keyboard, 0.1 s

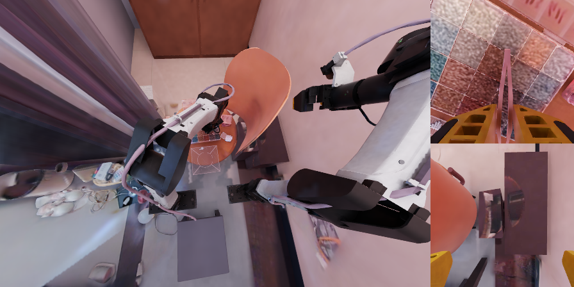R 335 318 253, -6 89 45, 99 1 12, 94. L 2 568 272, -5 99 16, 79 -6 61, 12. Camera 631, 5 95 31, 100 -6 0

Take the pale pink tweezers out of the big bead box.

L> s12 k1 q1 x4
